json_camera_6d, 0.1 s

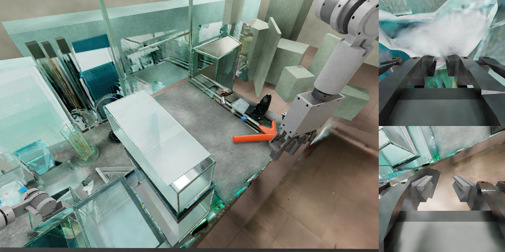R 267 77 515, -1 68 73, 94 -24 23, 41. L -591 498 920, -2 68 73, 79 -44 43, 18. Base. Camera 1062, 1 -68 -73
{"right": {"position": [0.267, 0.077, 0.515], "rotation": [-0.337, -0.690, 0.640, 0.941, -0.243, 0.234], "gripper": 0.041}, "left": {"position": [-0.591, 0.498, 0.920], "rotation": [-0.616, -0.580, 0.532, 0.787, -0.441, 0.431], "gripper": 0.018}, "base": [0.000, 0.000, 0.000]}

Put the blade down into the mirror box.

{"right": {"position": [0.267, 0.077, 0.515], "rotation": [-0.337, -0.691, 0.640, 0.942, -0.243, 0.234], "gripper": 0.041}, "left": {"position": [-0.589, 0.496, 0.920], "rotation": [-0.615, -0.582, 0.532, 0.789, -0.442, 0.427], "gripper": 0.032}, "base": [0.000, 0.000, 0.000]}
